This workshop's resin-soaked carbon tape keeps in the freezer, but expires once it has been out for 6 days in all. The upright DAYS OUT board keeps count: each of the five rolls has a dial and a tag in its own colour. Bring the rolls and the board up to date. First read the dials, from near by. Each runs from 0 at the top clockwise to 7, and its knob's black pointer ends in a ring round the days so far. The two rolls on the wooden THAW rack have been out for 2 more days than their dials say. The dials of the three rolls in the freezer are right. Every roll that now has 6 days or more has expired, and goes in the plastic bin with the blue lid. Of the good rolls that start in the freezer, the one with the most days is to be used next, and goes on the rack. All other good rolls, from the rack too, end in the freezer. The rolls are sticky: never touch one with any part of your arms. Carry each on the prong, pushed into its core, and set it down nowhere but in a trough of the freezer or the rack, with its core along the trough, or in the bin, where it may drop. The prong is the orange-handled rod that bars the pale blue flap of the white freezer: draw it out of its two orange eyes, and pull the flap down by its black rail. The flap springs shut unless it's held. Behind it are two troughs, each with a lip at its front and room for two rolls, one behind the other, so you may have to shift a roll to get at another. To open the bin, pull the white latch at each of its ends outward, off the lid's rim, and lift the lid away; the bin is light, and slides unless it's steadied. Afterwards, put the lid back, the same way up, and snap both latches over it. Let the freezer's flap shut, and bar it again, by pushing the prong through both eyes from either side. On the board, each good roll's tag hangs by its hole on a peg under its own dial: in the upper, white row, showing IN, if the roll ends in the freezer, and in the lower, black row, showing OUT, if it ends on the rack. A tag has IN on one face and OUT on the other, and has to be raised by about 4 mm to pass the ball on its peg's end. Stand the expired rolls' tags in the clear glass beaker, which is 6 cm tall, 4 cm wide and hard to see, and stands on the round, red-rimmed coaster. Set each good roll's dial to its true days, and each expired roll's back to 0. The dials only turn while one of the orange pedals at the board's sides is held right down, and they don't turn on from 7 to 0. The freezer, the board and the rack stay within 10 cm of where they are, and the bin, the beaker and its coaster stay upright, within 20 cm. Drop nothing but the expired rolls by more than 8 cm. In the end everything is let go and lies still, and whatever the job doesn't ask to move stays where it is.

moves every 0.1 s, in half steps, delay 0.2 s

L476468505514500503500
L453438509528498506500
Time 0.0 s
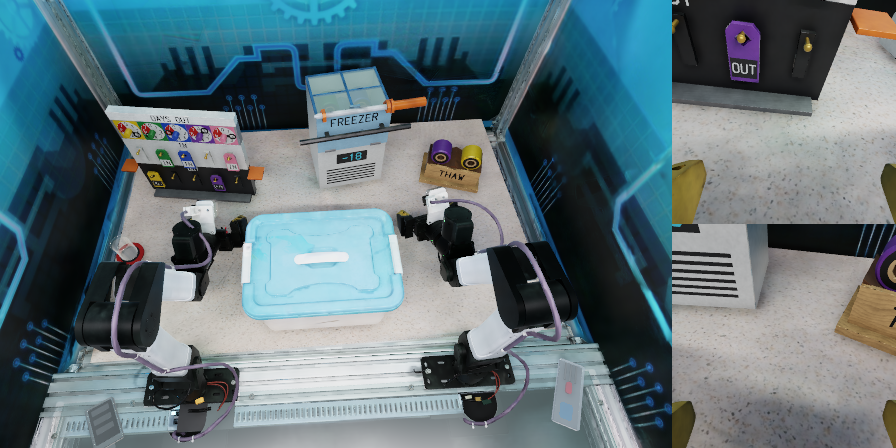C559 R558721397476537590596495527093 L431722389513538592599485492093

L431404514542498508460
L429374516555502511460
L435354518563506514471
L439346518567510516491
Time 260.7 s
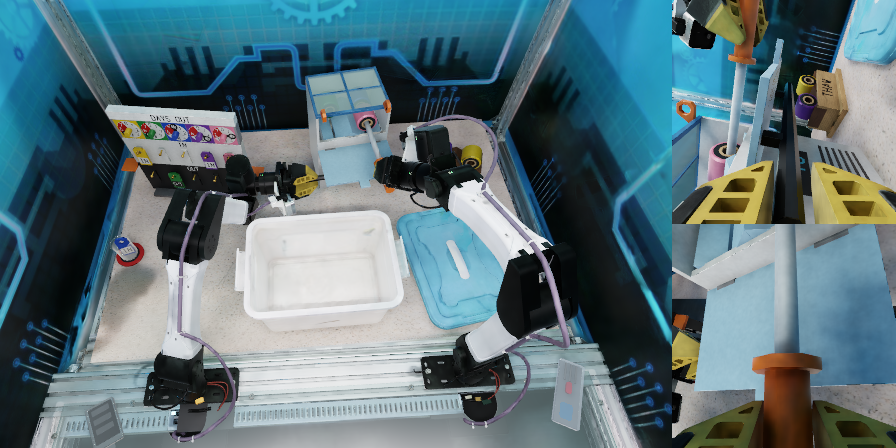C559 R530690402451563560585550518021 L492704407600497508504598480018

R502484494494500498490
R502478492494500498490
R503476490492500498490
R503474490494500498490
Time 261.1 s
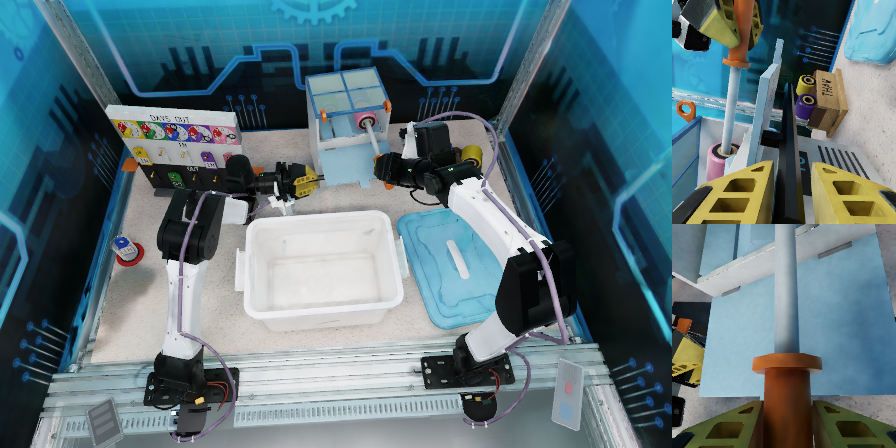C559 R529688402450562560585550519021 L492704407600497508504598480018

R503472490
R502482492496500498490
R502492492
R502502492
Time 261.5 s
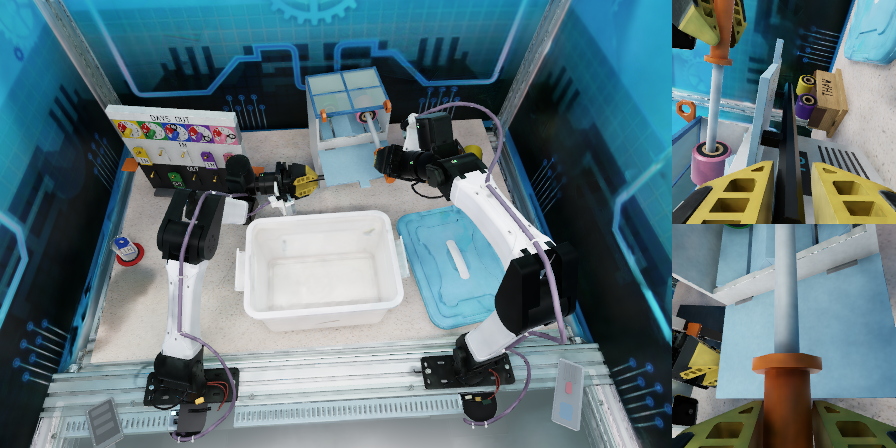C559 R529682403450562561585550519021 L492704407600497508504598480018

R502504492
R502502492
R502498492
R502498492
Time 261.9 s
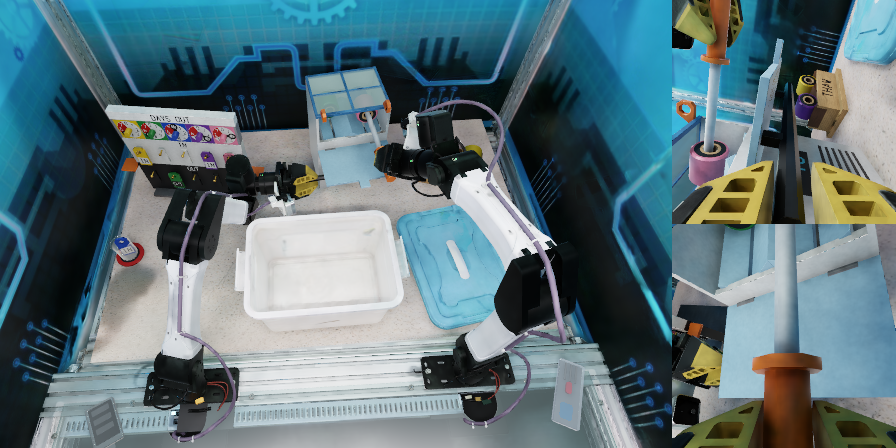C559 R529682403451563560585550518021 L492704407600497508504598480018

R500498494
R500498496
hold
hold
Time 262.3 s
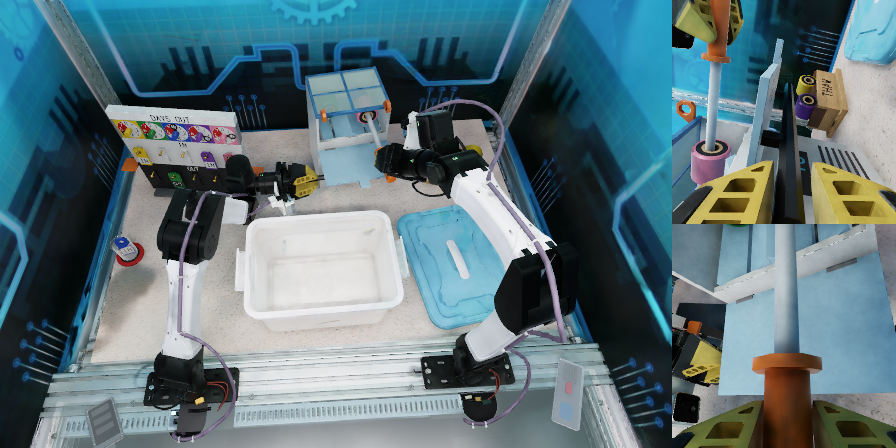C559 R530682402451564559585549518021 L492704407600497508504598480018

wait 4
R502496496504500500490
R505494490
R507496484
R507496476
R508498470
R508500468
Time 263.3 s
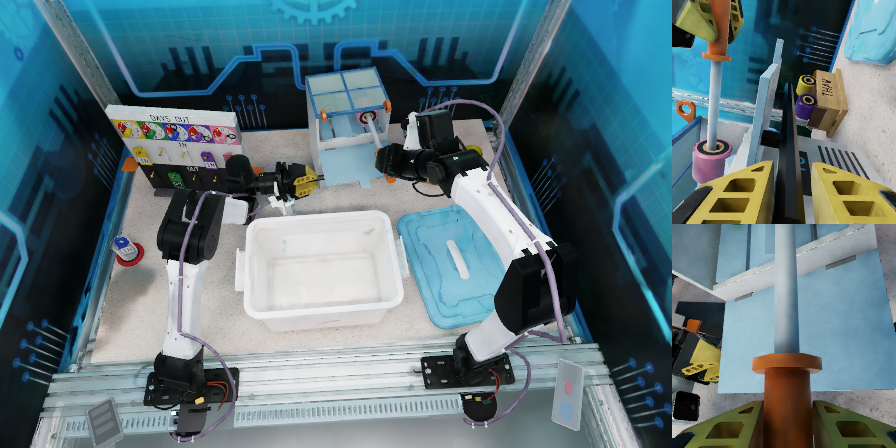C559 R530682402451564559585549517021 L492704407600497508504598480018

R510502473
R510506475
R508508474
R508508474
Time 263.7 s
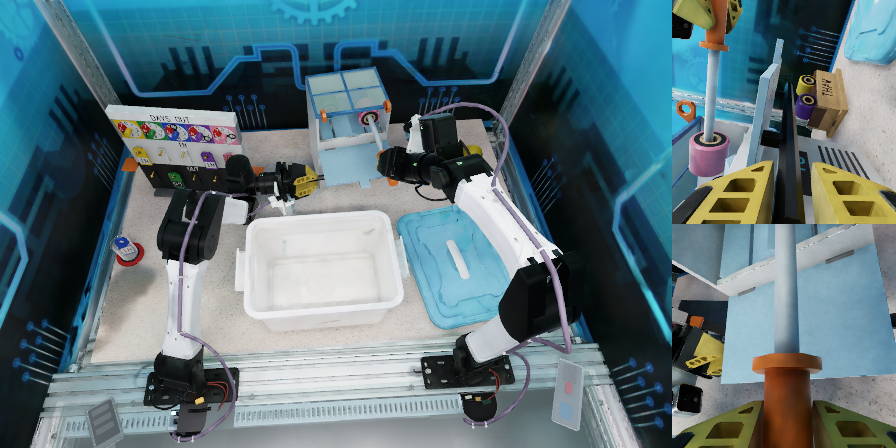C559 R531681399451563560585549518021 L492704407600497508504598480018

R507504480
R505504484
R505504488
R505506488
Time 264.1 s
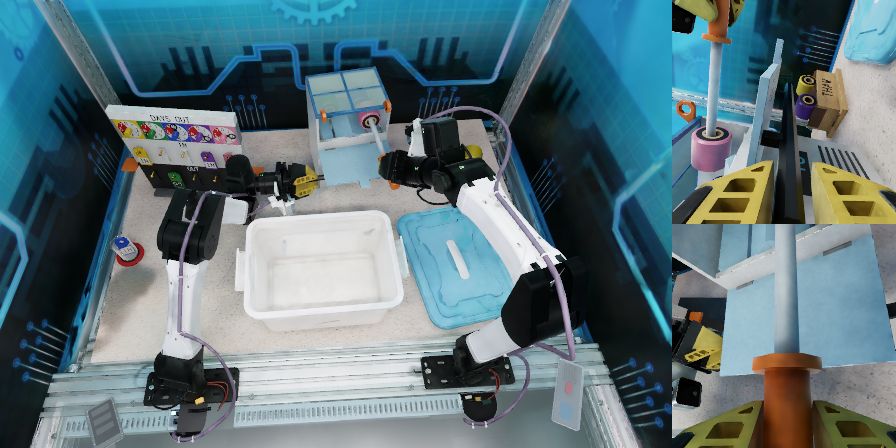C559 R531682397451563560585549518021 L492704407600497508504598480018

R505506488
R505506488
R502502492
R500496498
R500494502
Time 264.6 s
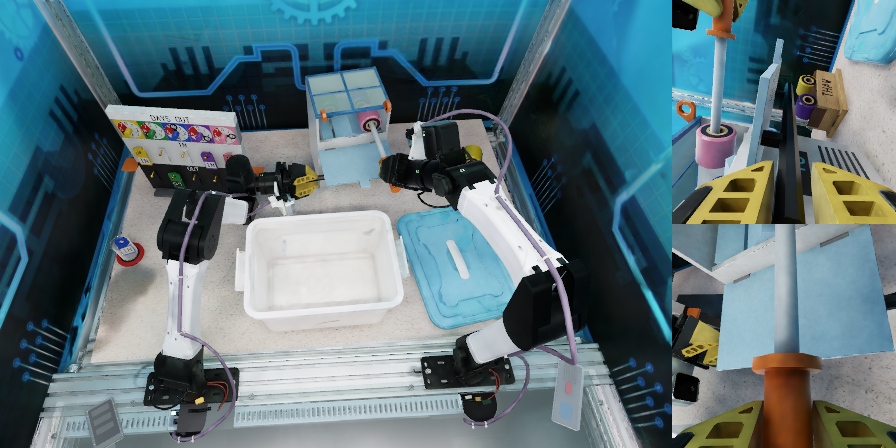C559 R532683395451564559585549517021 L492704407600497508504598480018

R498494504
R498496504
R498498504
hold
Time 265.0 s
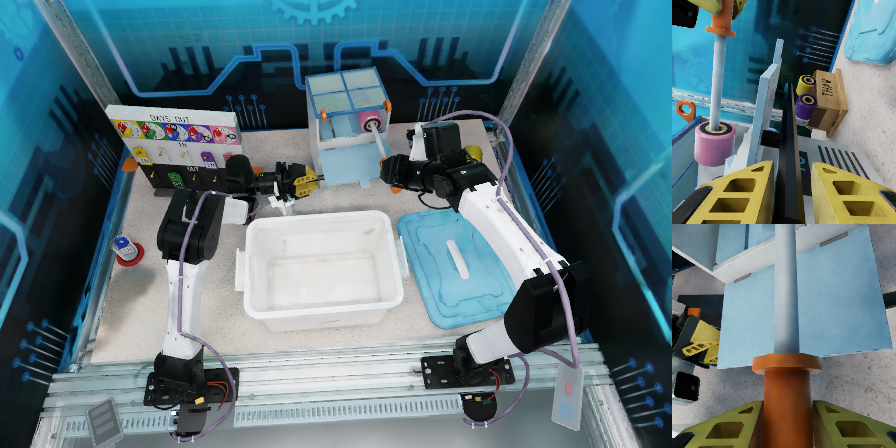C559 R532683395451564560585549518021 L492704407600497508504598480018

hold
hold
hold
hold
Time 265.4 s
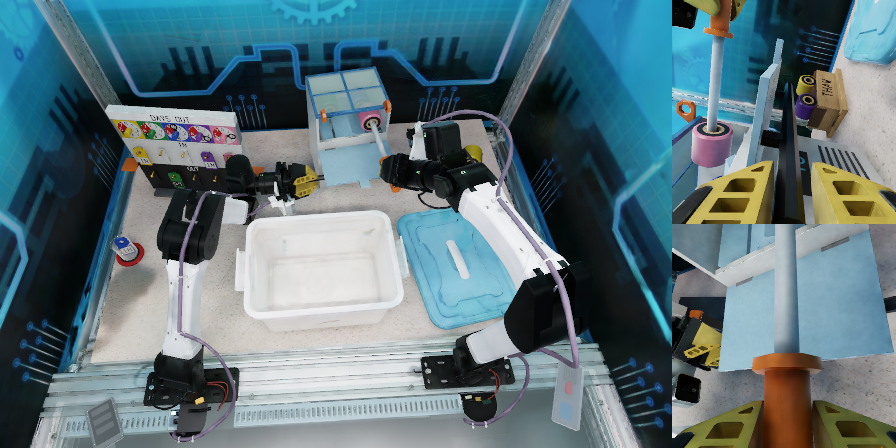C559 R532682396451563560585549518021 L492704407600497508504598480018

R501502488
R503502478
R506500468
R508494466
R508494466
R508500466
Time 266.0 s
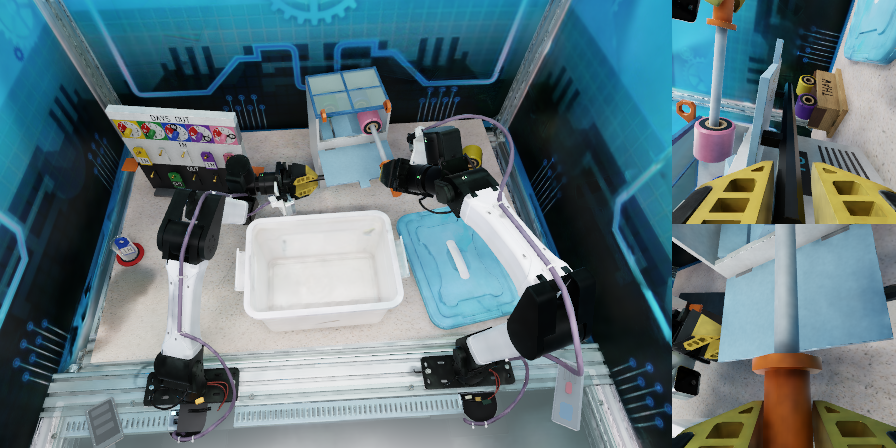C559 R532682392450563560585549519021 L492704407600497508504598480018

R508506464494502500490
R508508464492502500490
R511508457490502499490
R513508451490502497490
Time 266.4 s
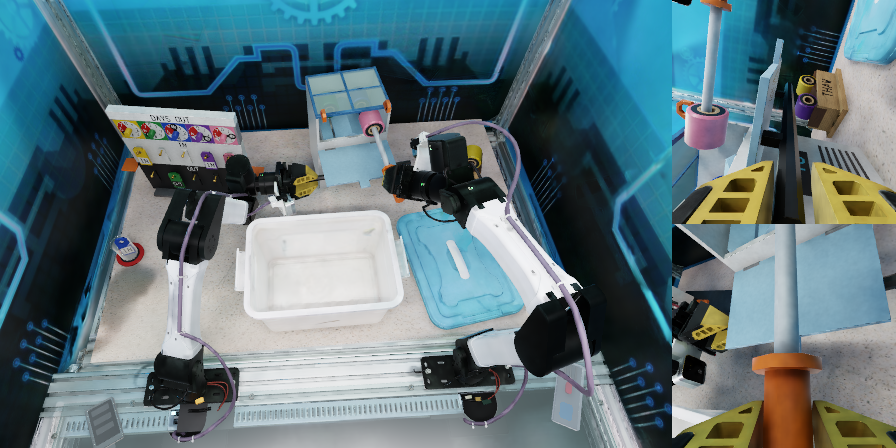C559 R533681387450561561585549520021 L492704407600497508504598480018

R517508441490504497490
R522512435488508497490
R502514428488504499490
R480516423488502499490
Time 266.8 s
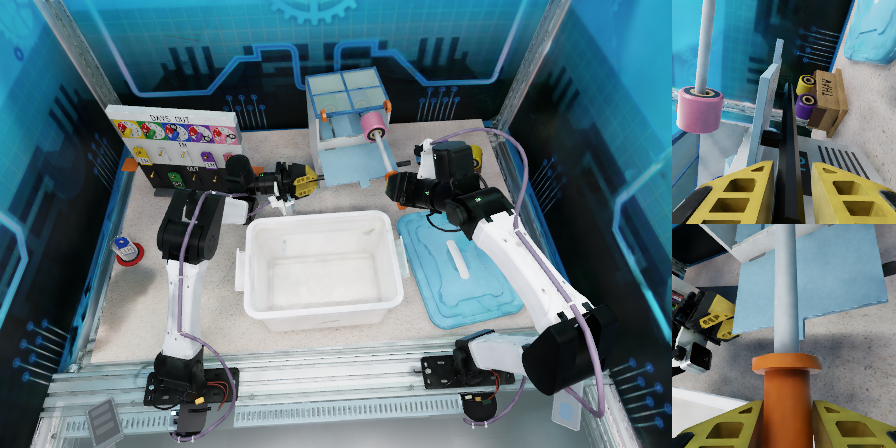C559 R534679380450560563585549521021 L492704407600497508504598480018

R479518443488500499490
R466520460486504497490
R455524473486512497490
R453524479486514495490
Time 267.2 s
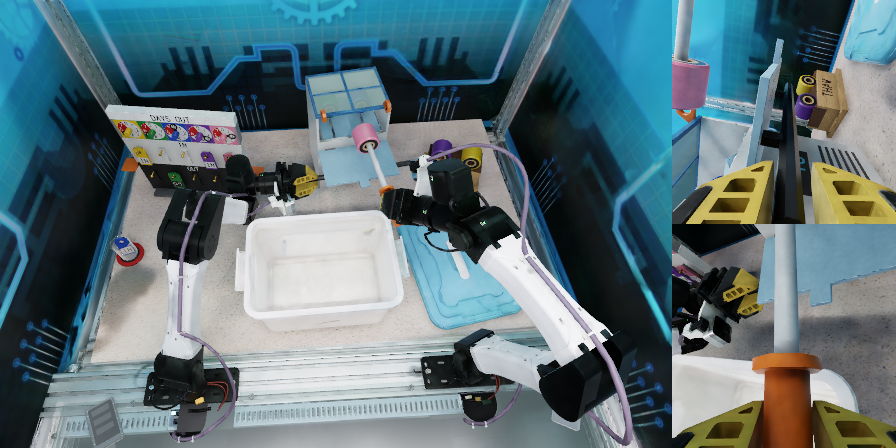C559 R529678370447559561583550525021 L492704407600497508504598480018

R448522499488514497490
R450518525492518500490
R460510536494514500490
R466492536500510502490
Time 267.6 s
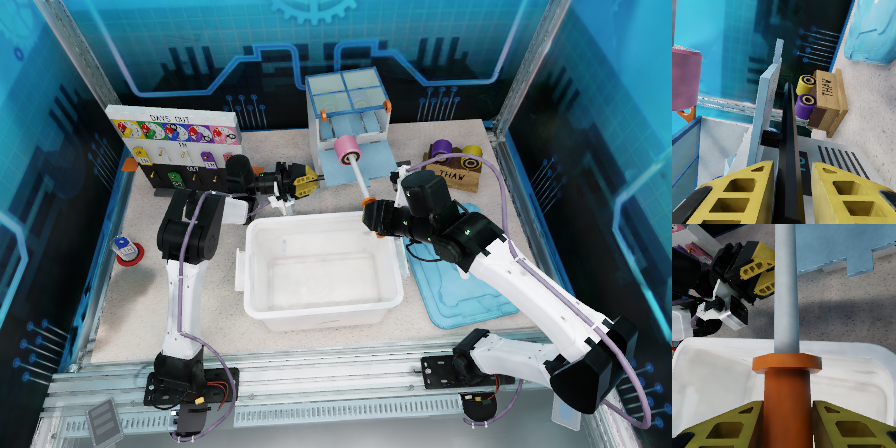C559 R519682366448563558585549522021 L492704407600497508504598480018

R480476539504508504490
R484474541504506504490
R486482541502506504490
R490488541
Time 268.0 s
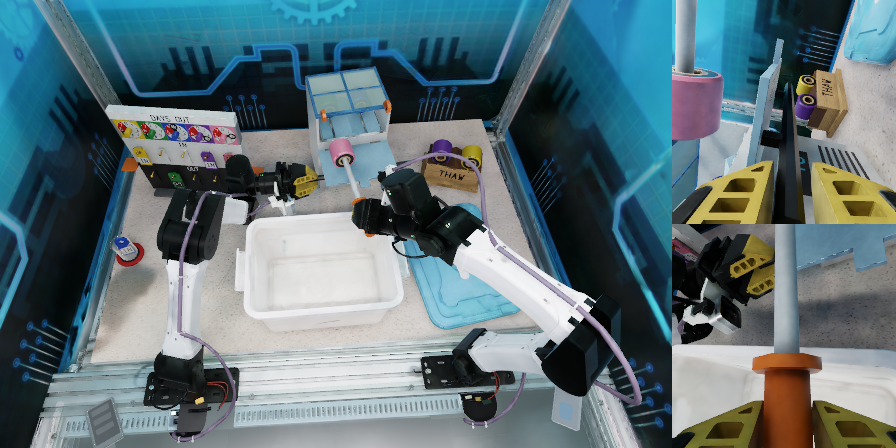C559 R515683369449564558585548521021 L492704407600497508504598480018

R490490539
R494488542
R491486544
R489486543
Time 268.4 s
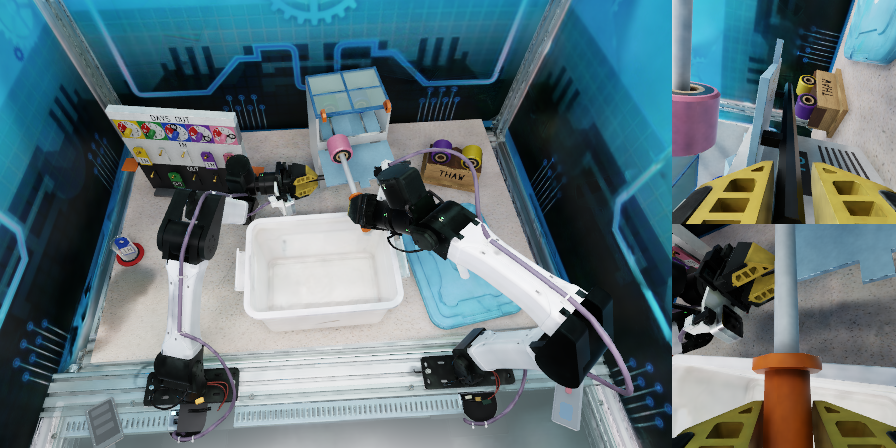C559 R514683372450564558585548519021 L492704407600497508504598480018

R487488543
R488488539
R490488535
R490488535
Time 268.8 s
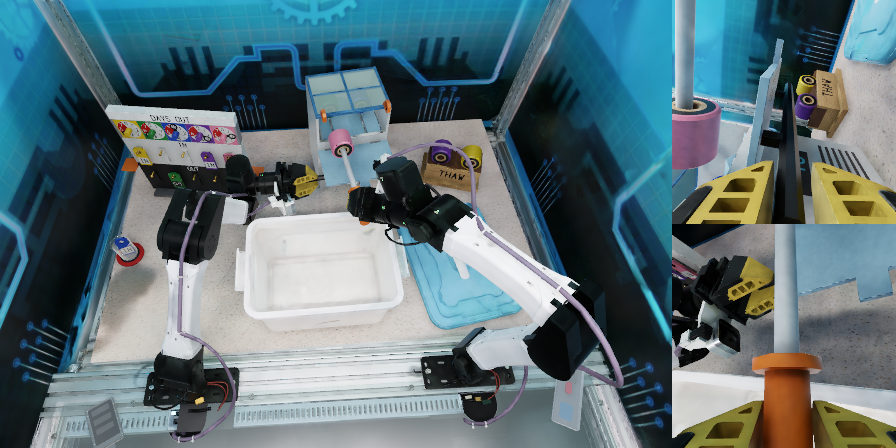C559 R514684376451564559586549518021 L492704407600497508504598480018

R492488536
R492488538
R492490530
R492488526
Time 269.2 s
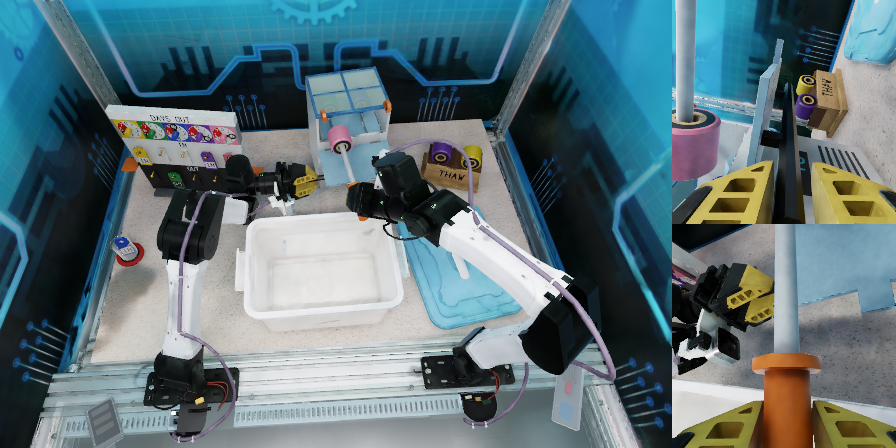C559 R513684379451564559585549518021 L492704407600497508504598480018

R493488520
R493488520
R495488520
R495490520
R495492516
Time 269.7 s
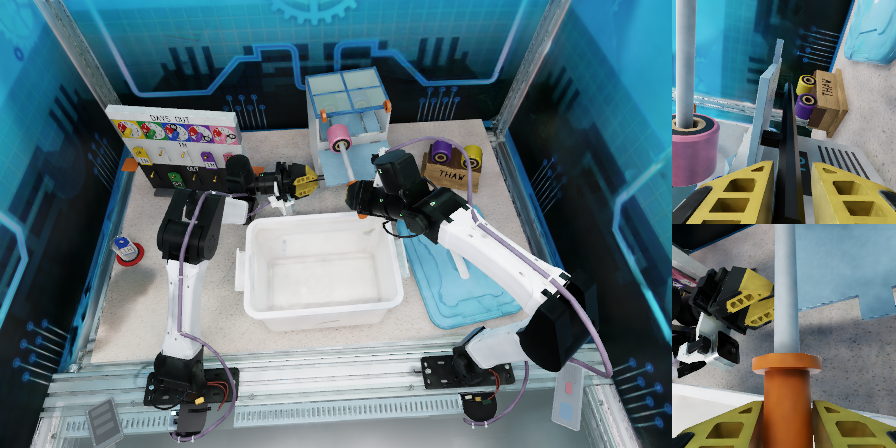C559 R513683380451564559585549518021 L492704407600497508504598480018

R498498508
hold
hold
hold
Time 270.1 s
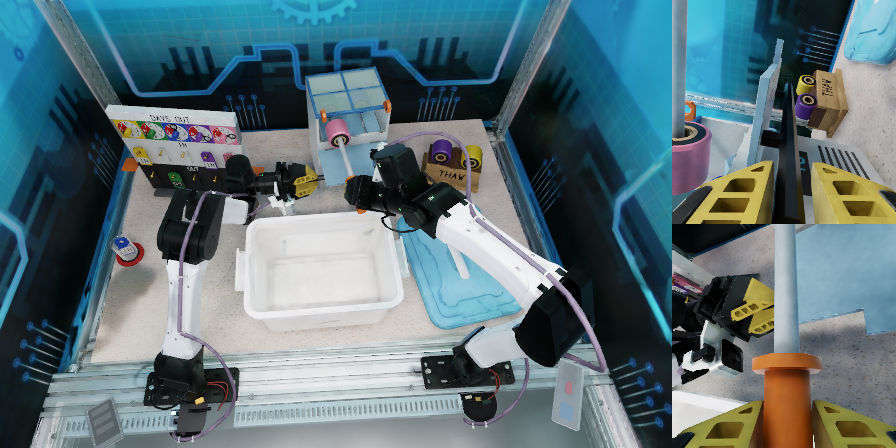C559 R512682382450563559585549519021 L492704407600497508504598480018

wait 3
R495500512
R493498524
R490500531
R492502534
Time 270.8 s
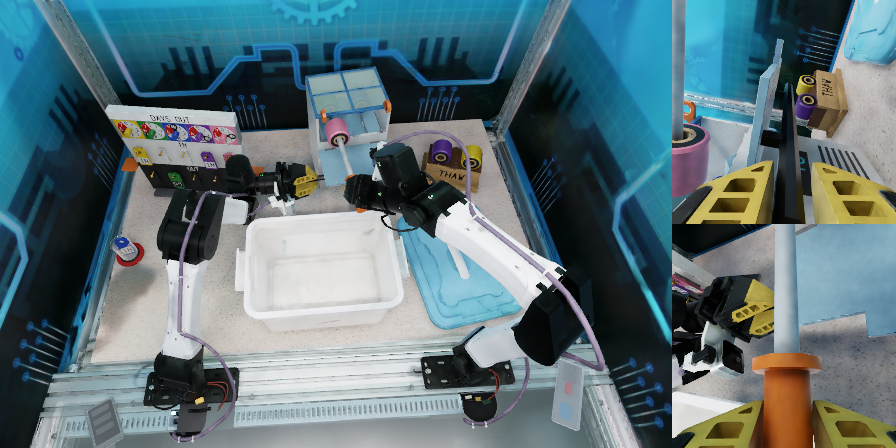C559 R512682383450563559585550519021 L492704407600497508504598480018

R490500531
R490498533
R488496533
R488496533
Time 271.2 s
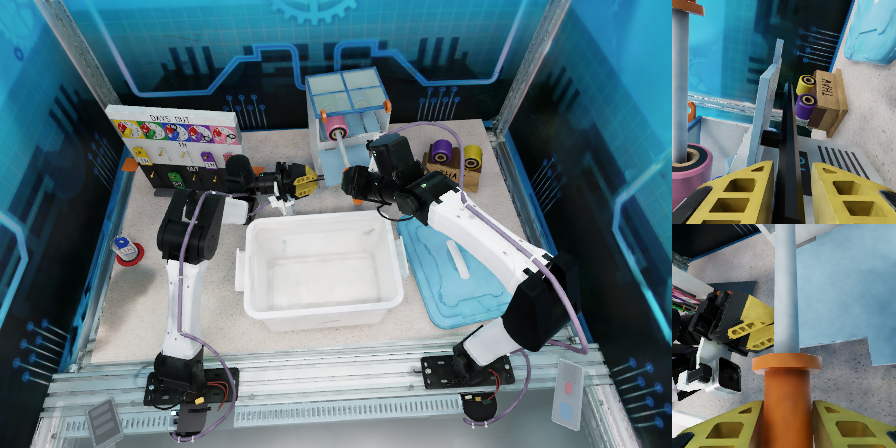C559 R510683389451564559585549518021 L492704407600497508504598480018

R490500529
R492502526
R497504522
R499504522
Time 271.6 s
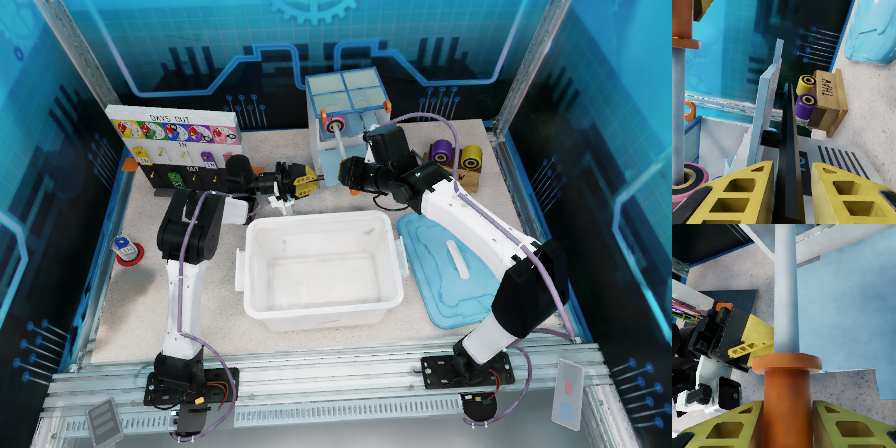C559 R509683394451564559585549518021 L492704407600497508504598480018

R499502514
R498500508502500500490
R496498502
R494494504504500500490
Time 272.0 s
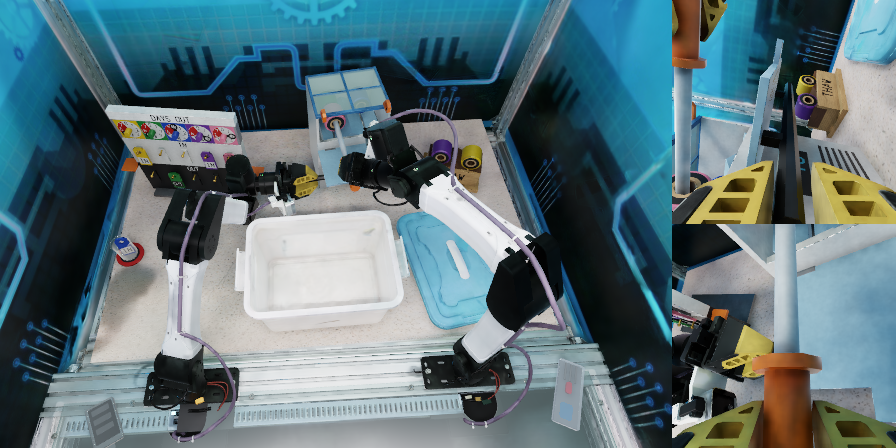C559 R510683397451564559585549518021 L492704407600497508504598480018

R494506504
R494516504504500502490
R494518502
R496532498
R500542494
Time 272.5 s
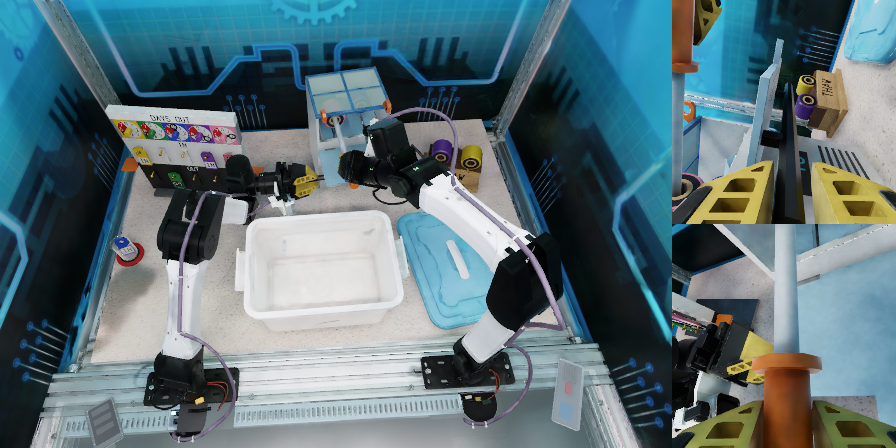C559 R509682399450561562584550519021 L492704407600497508504598480018

R500548492494500496490
R503548490494500496490
R503546490494500496490
R503548490494500496490
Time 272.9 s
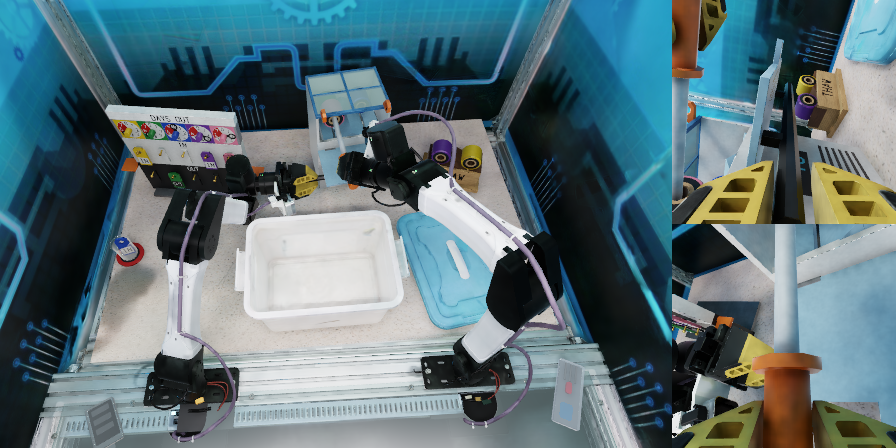C559 R509684399450560562584550519021 L492704407600497508504598480018

R503542490494500496490
R503536490494500496490
R503532490494500496490
R503532490494500496490
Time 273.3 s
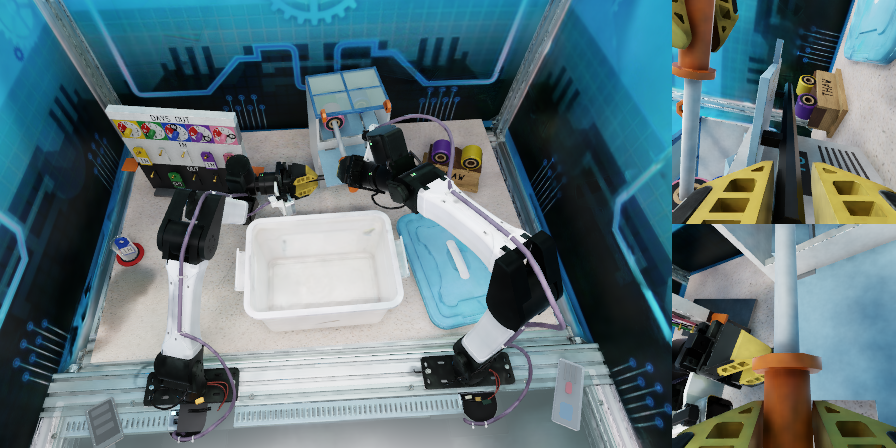C559 R509686399450561561584550519021 L492704407600497508504598480018

R503532490494500496490
R503532490494500496490
R503528490494500496490
R500518494
R500508498
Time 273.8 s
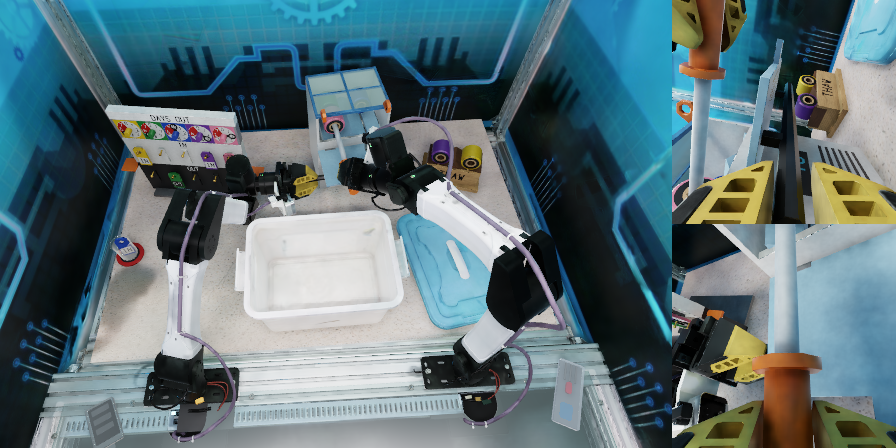C559 R509689398451563560585550518021 L492704407600497508504598480018

R502508498
R502506498
R500506498
R500506496
R502506498
R502506498
R502506498
R500506496
R502506498
R502504498
R502504498
R500504498
hold
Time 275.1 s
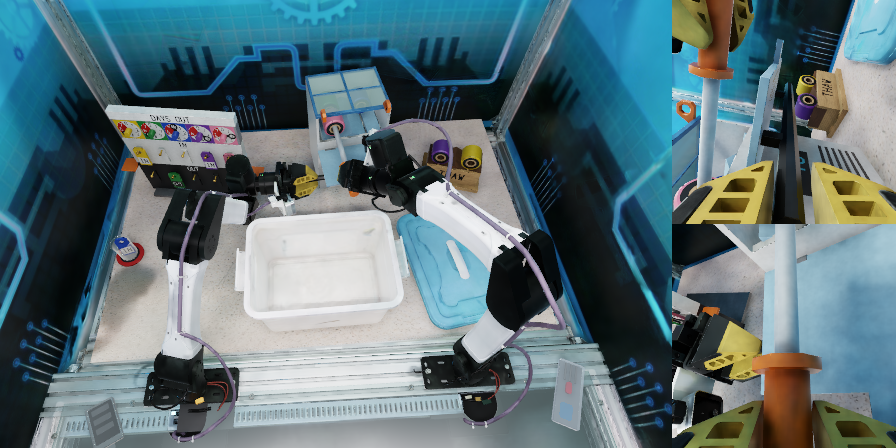C559 R509690398451563560585549518021 L492704407600497508504598480018

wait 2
R502500492
R505500486
R505498480
R506494474
R508492464
R511492457
R511492453
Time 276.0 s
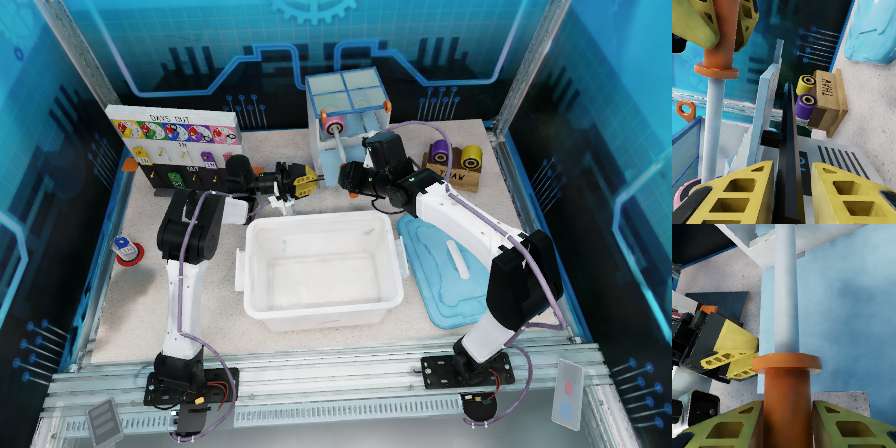C559 R509690397451563560585549518021 L492704407600497508504598480018

R513492451
R513490451
R513490451
R513490451
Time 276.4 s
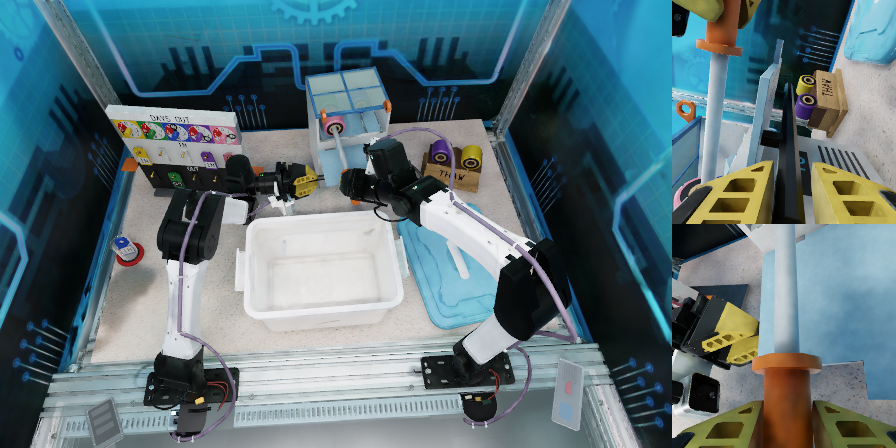C559 R511691392451563560585548519021 L492704407600497508504598480018

R513490451
R513492449496504502490
R513492449496504502490
R513492445494504502490
